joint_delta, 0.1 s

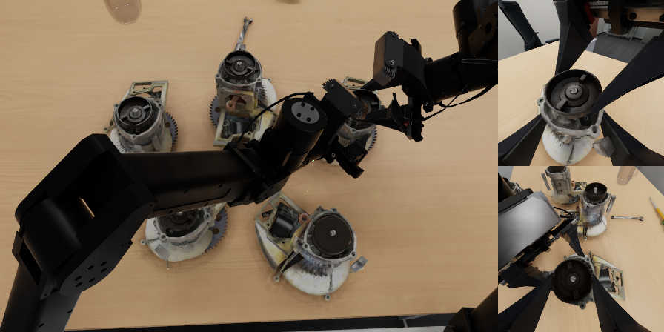R joints -2 105 84 -59 -44 -77, 375 -205 141, 13 70 -70, 98 -21 -4, 54. L joints -52 126 79 28 0 2, 370 -184 93, 55 -75 -36, -81 -59 0, 69. Camera 10 6 709, 42 -3 -91, -4 -100 1

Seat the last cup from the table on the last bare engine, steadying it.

R499506490524476496459 L500500500500500500484
